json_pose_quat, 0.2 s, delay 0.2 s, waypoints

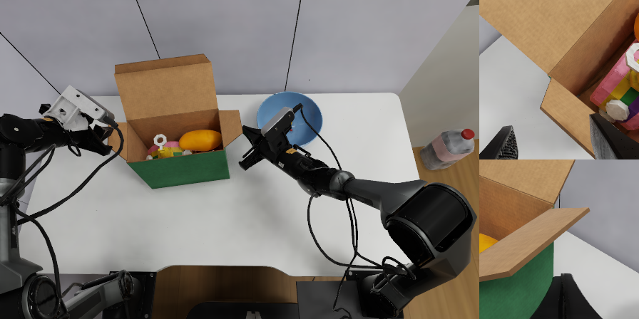R 374 2 201, 70 67 -26, 69 -72 0, 0. L 344 336 296, 58 -18 -79, -53 -82 -20, 47. Camera 1 -3 862, 41 3 -91, 0 -100 -4
{"right": {"position": [0.374, 0.002, 0.201], "rotation": [0.226, -0.737, -0.296, -0.564], "gripper": 0.000}, "left": {"position": [0.344, 0.336, 0.296], "rotation": [0.004, -0.900, 0.296, -0.321], "gripper": 0.047}}

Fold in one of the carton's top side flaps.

{"right": {"position": [0.369, 0.017, 0.231], "rotation": [0.226, -0.737, -0.299, -0.563]}, "left": {"position": [0.344, 0.376, 0.266], "rotation": [-0.002, -0.921, 0.215, -0.325], "gripper": 0.046}}
